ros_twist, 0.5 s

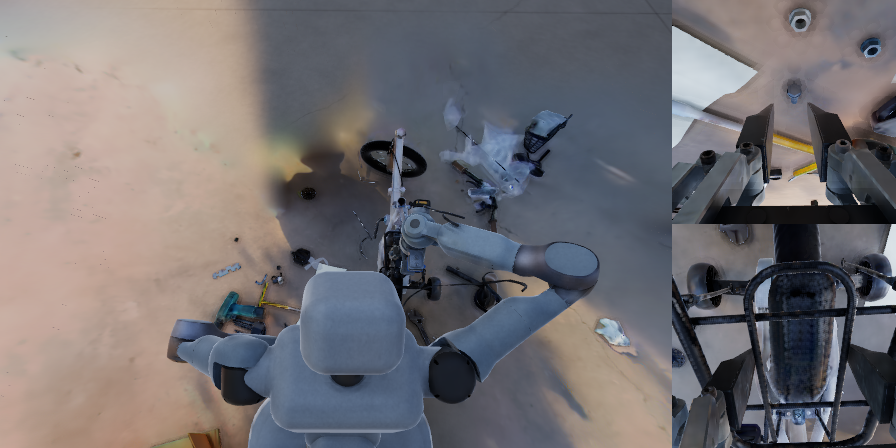R 412 -209 411, 17 -1 -99, 6 100 0, 60. L 275 212 43, 47 23 -85, -44 90 0, 23. Camera -134 27 1565, 51 0 -86, 0 -100 1

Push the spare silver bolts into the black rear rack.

right_twist: {linear: {x: 0.000, y: 0.000, z: 0.000}, angular: {x: 0.00, y: 0.00, z: 0.00}}
right_gripper: {position: 0.019}
left_twist: {linear: {x: -0.002, y: 0.005, z: -0.013}, angular: {x: 0.00, y: 0.00, z: 0.03}}
left_gripper: {position: 0.022}
